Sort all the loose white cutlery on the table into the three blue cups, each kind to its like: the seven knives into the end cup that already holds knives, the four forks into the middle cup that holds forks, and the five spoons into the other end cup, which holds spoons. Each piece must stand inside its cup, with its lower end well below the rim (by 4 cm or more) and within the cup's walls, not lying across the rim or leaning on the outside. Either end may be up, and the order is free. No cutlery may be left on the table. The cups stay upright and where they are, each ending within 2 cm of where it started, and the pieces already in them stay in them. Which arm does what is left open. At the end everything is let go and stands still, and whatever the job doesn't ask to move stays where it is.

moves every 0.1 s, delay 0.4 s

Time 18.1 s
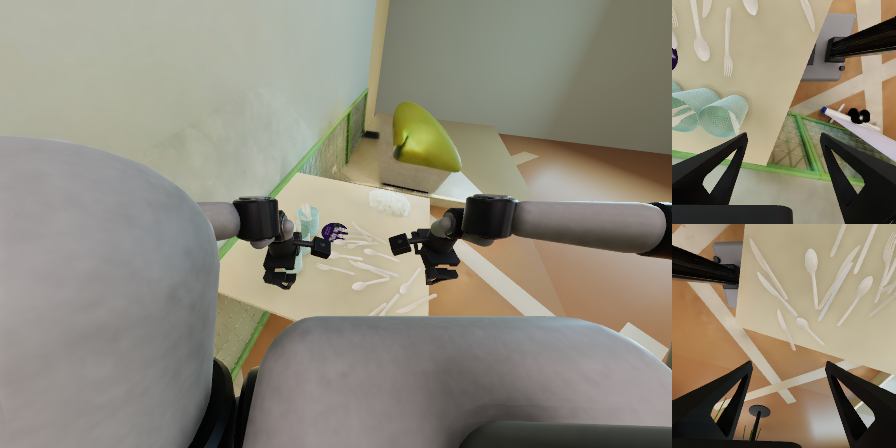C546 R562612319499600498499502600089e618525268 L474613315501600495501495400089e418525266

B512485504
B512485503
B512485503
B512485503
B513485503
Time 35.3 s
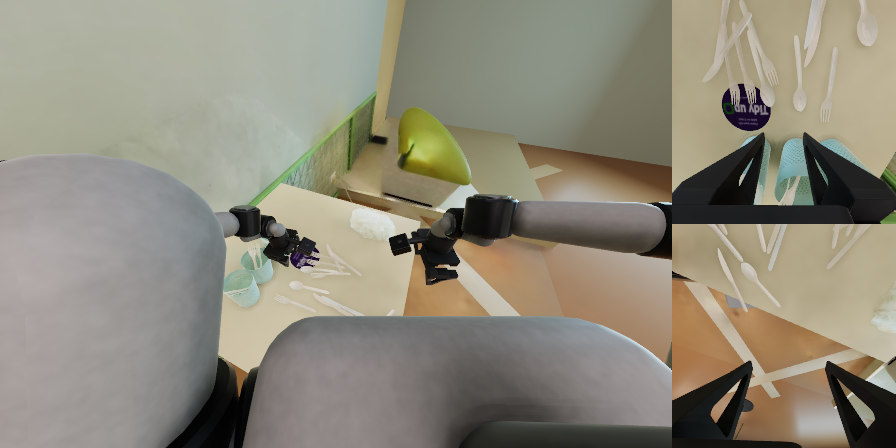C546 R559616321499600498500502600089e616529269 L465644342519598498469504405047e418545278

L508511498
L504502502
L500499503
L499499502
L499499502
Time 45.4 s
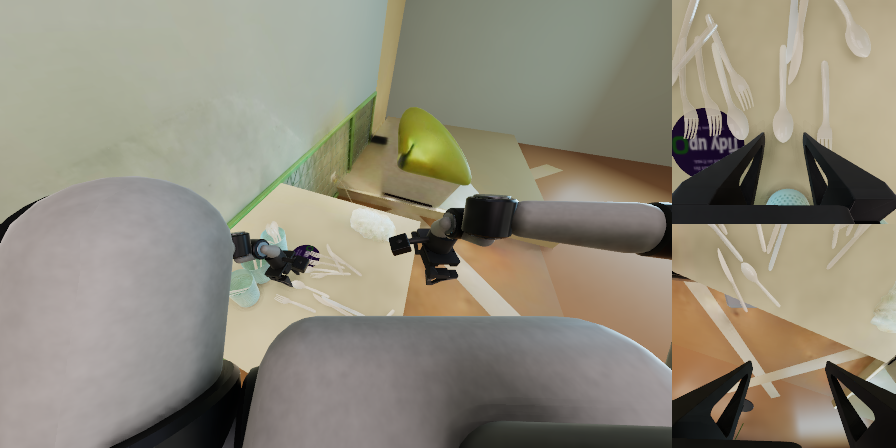C546 R559616321499600498500502600089e616529269 L467662336538591485464500407046e421559279

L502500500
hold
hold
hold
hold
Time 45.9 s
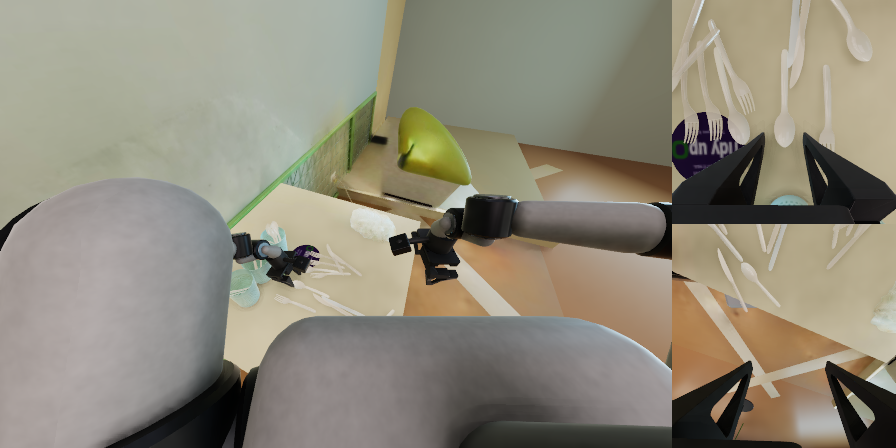C546 R559616321499600498500502600089e616529269 L467662336539591485464500407046e422560279

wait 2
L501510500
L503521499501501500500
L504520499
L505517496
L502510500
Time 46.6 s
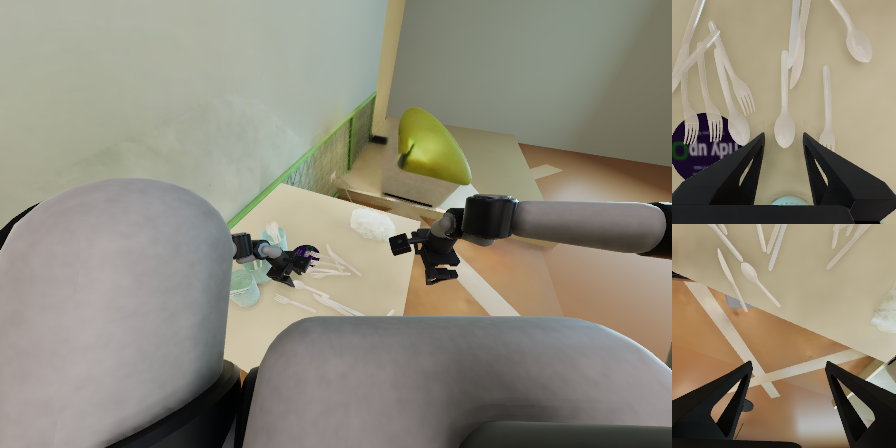C546 R559616321499600498500502600089e616529269 L468662337539591485465500406046e422561279

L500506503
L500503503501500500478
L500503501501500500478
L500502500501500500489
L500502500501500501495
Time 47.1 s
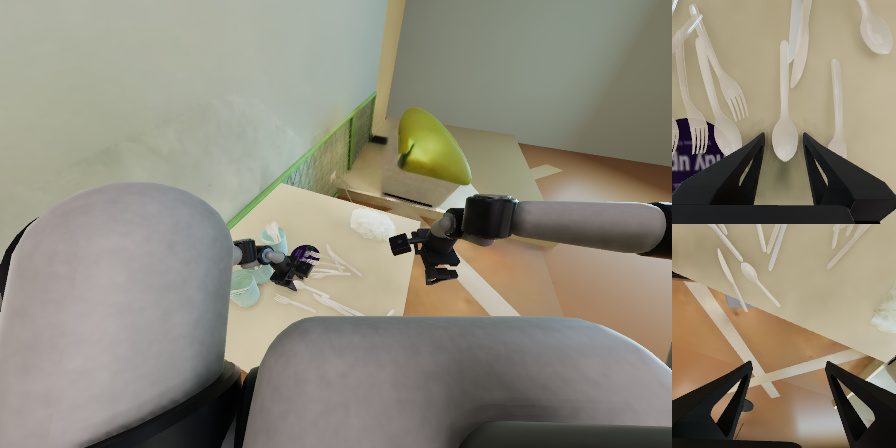C546 R559616321499600498500502600089e616529269 L469669336539591484464500407046e425565280

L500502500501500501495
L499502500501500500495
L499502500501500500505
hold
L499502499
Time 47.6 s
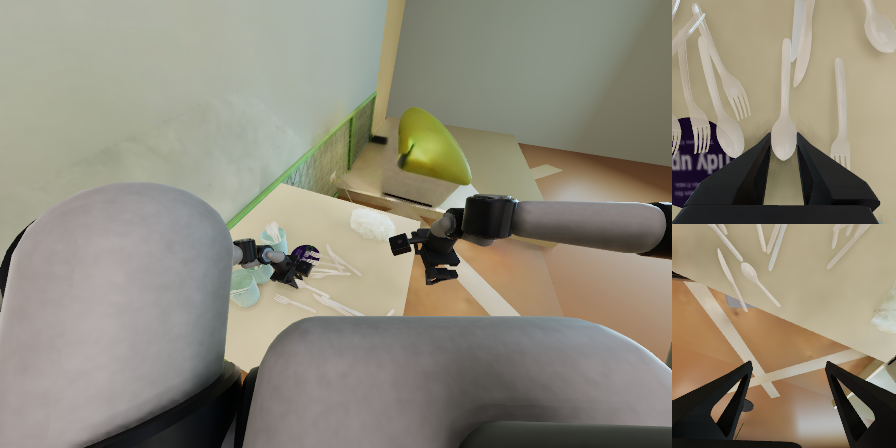C546 R559616321499600498500502600089e616529269 L469669337540590485464500407030e425566281

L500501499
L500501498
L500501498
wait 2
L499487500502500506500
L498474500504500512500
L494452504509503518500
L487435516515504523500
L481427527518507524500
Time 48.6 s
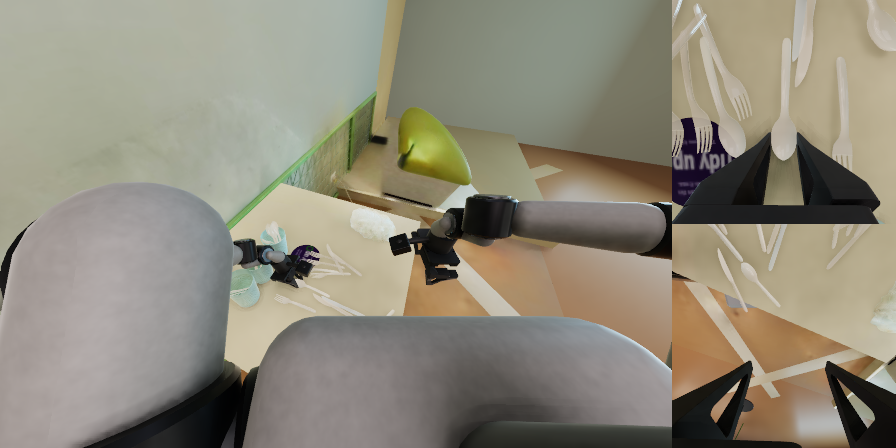C546 R559616321499600498500502600089e616529269 L469669337539591486464501407030e425564280

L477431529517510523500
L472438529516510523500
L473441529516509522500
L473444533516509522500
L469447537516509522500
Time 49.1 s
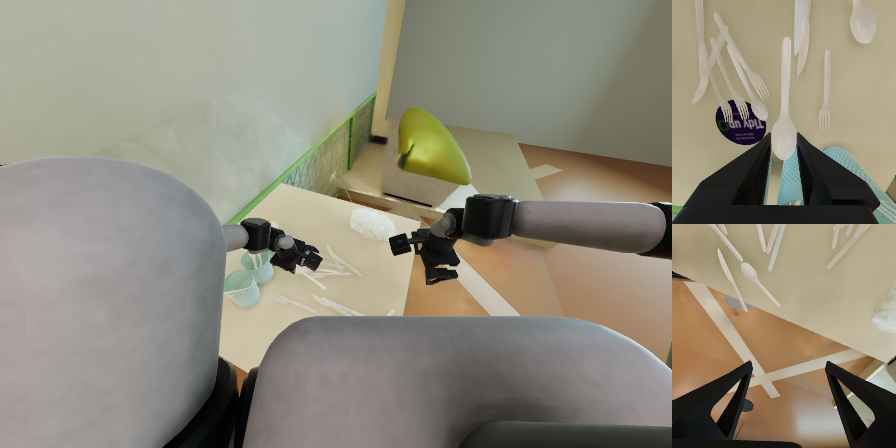C546 R559616321499600498500502600089e616529269 L467644341506600504454506411030e419545278

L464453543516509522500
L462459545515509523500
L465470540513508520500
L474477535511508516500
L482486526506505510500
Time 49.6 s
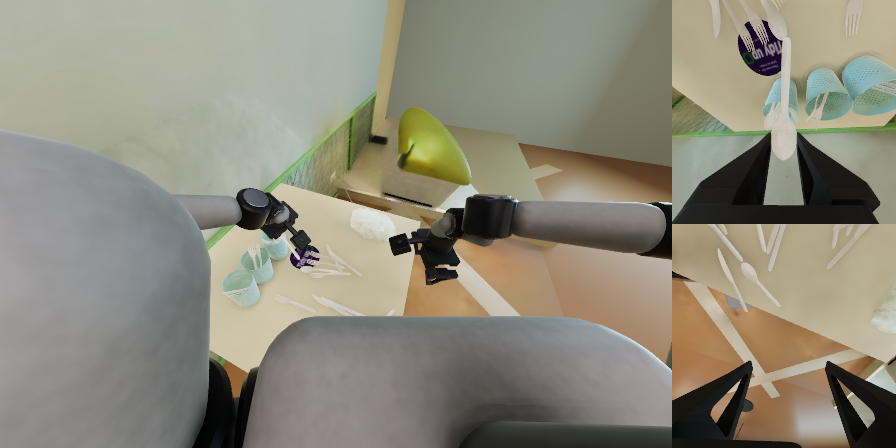C546 R559616321499600498500502600089e616529269 L454617359472589537436511424030e419530277

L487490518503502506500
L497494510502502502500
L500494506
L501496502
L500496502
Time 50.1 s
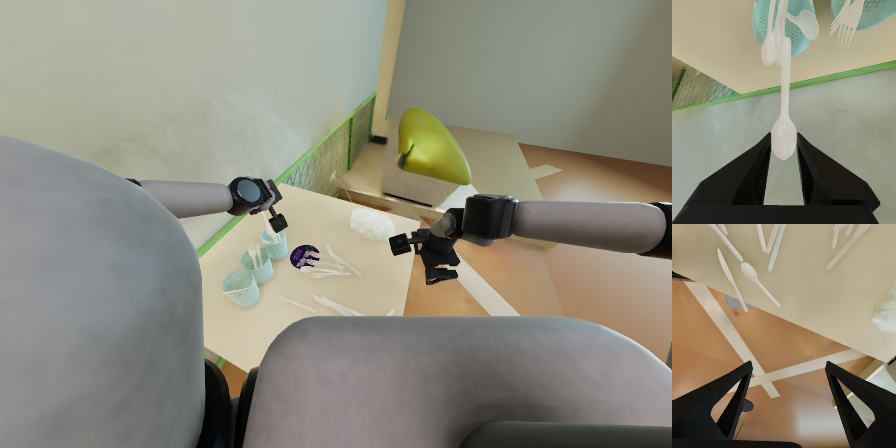C546 R559616321499600498500502600089e616529269 L438606375454569556425504433030e421528278

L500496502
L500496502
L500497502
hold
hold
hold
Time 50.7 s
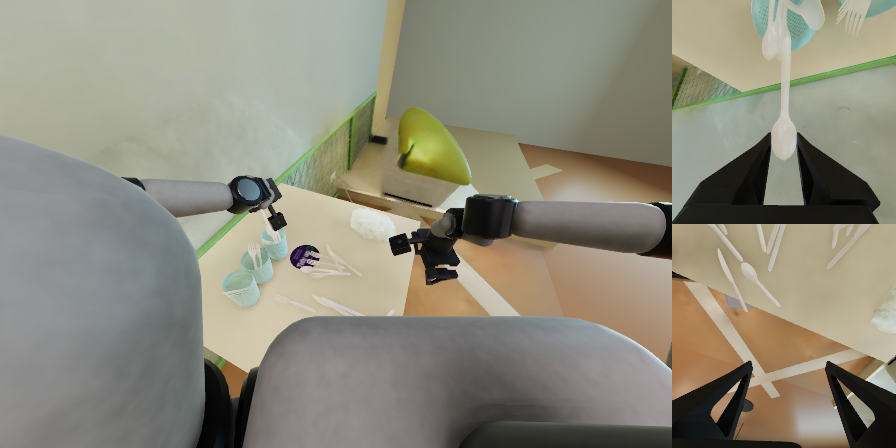C546 R559616321499600498500502600089e616529269 L438605377454568557424504435030e421528279

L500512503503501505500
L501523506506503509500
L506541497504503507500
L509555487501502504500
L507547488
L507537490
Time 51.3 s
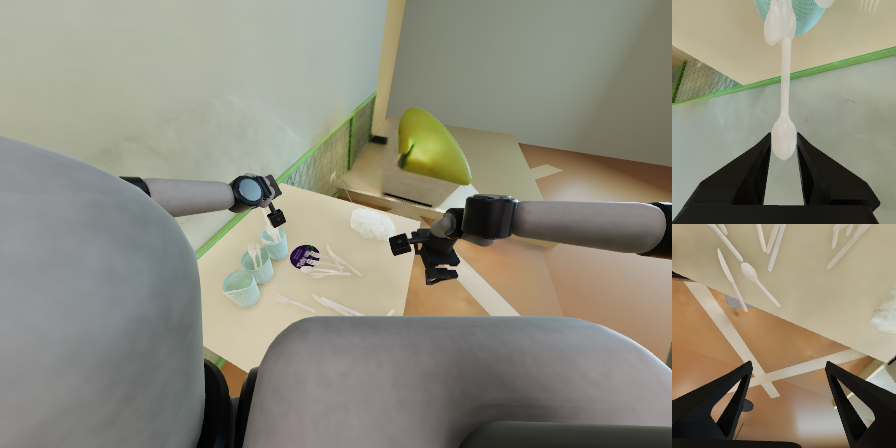C546 R559616321499600498500502600089e616529269 L437603380453564561424505436030e422528280

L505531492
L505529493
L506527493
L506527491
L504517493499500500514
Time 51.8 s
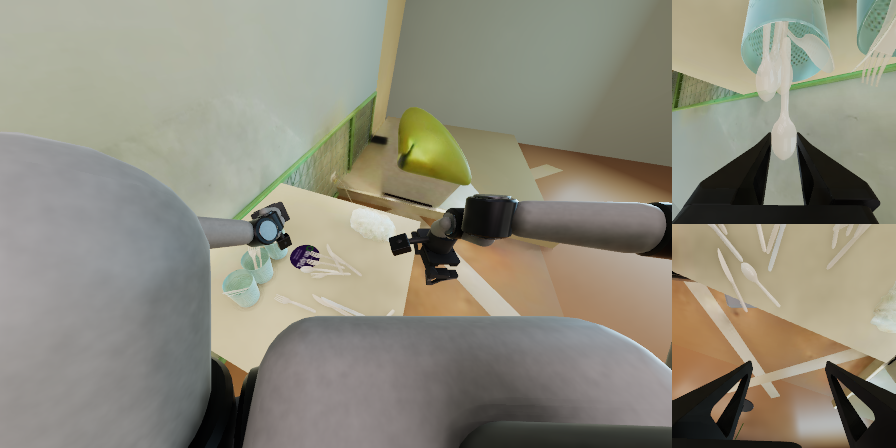C546 R559616321499600498500502600089e616529269 L440624377450558564422501438030e425542285

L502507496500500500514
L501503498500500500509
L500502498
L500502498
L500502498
